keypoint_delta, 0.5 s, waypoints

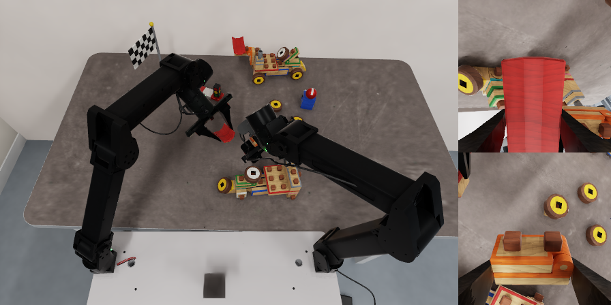R 107 671 455, -4 79 61, 79 -35 50, 63. L -7 683 482, 59 76 -28, 73 -35 58, 43. Camera 836, 1 86 52, 100 -1 0

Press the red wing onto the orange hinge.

R469536510526473537458496497 L500504514480502471544474523
